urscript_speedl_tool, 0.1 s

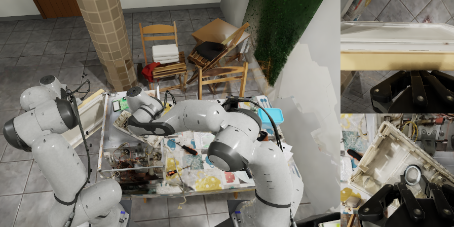R -150 991 549, 4 100 -3, -99 4 -10, 37. L -662 1041 722, -15 98 10, -65 -2 -76, 0. Camera 1319, -1 83 56, 100 1 0

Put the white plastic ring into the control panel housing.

speedl(in_tool([0.000, 0.000, 0.000, -0.03, 0.00, 0.00]), a=5) # right
rq_move(111) # right
speedl(in_tool([0.134, 0.044, -0.021, -0.01, 0.10, -0.29]), a=5) # left
rq_move(255) # left
